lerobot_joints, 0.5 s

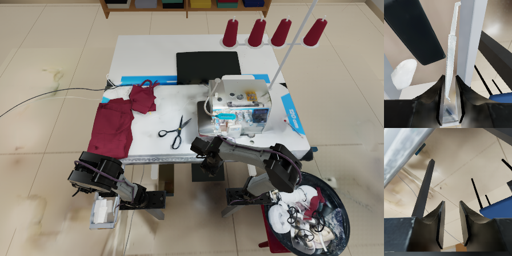R joints 55 82 48 -57 6 95, 109 -62 56, 8 -8 -99, -64 -77 1, 24. L joints 75 93 28 -30 13 76, 47 406 -52, 20 -14 -97, -3 -99 14, 17. Camera -179 42 971, 51 -3 -86, -4 -100 2
{"right_j1.pos": 55.4, "right_j2.pos": 81.6, "right_j3.pos": 47.8, "right_j4.pos": -57.5, "right_j5.pos": 6.1, "right_j6.pos": 95.4, "right_grip.pos": 27, "left_j1.pos": 75.2, "left_j2.pos": 93.5, "left_j3.pos": 28.4, "left_j4.pos": -30.1, "left_j5.pos": 13.1, "left_j6.pos": 76.5, "left_grip.pos": 19}

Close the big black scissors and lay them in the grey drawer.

{"right_j1.pos": 55.4, "right_j2.pos": 81.6, "right_j3.pos": 47.8, "right_j4.pos": -57.5, "right_j5.pos": 6.1, "right_j6.pos": 95.4, "right_grip.pos": 28, "left_j1.pos": 73.1, "left_j2.pos": 78.3, "left_j3.pos": 40.1, "left_j4.pos": -59.0, "left_j5.pos": 13.5, "left_j6.pos": 72.0, "left_grip.pos": 19}
